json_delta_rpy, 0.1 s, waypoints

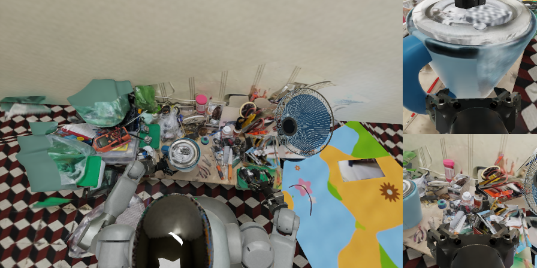R 301 -340 276, 79 20 -58, 25 -97 1, 97. L 415 105 65, 29 -66 -70, -91 -41 0, 97. Camera 71 -43 1368, 39 -1 -92, -2 -100 1

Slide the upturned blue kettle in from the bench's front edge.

{"left": {"position": {"x": 11.5, "y": -0.2, "z": 0.2}, "rotation": {"roll": 0.1, "pitch": 0.0, "yaw": -2.5}}}
